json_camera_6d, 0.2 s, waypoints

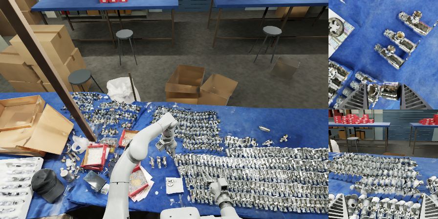R 300 372 1107, -5 -49 87, 100 -7 2, 119. L 43 314 1274, 8 67 74, -65 -53 55, 54. Camera 1301, -3 -63 -77
{"right": {"position": [0.300, 0.372, 1.107], "rotation": [-0.049, -0.869, -0.492, 0.997, -0.069, 0.023], "gripper": 0.119}, "left": {"position": [0.043, 0.314, 1.274], "rotation": [-0.759, 0.522, -0.389, -0.646, -0.531, 0.549], "gripper": 0.054}}

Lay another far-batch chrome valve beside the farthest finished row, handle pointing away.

{"right": {"position": [0.300, 0.372, 1.107], "rotation": [-0.049, -0.869, -0.492, 0.997, -0.069, 0.023], "gripper": 0.119}, "left": {"position": [0.042, 0.319, 1.270], "rotation": [-0.865, 0.403, -0.300, -0.497, -0.602, 0.624], "gripper": 0.035}}
